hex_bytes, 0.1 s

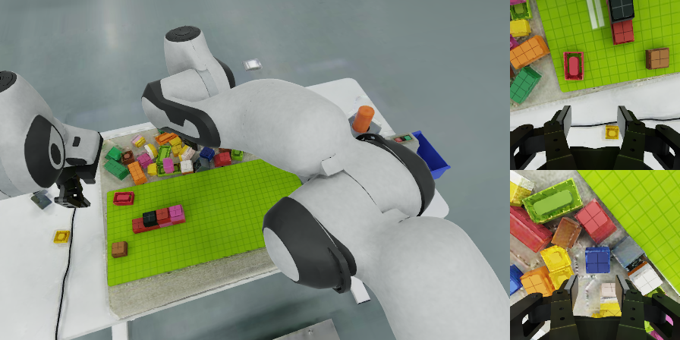R -150 698 581, -3 100 2, -44 0 -90, 40. L -381 635 378, -3 100 6, 5 6 -100, 49. Camera 809, 0 82 57, 100 0 0

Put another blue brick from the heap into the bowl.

80080482280080080086E8008008008008008006AA
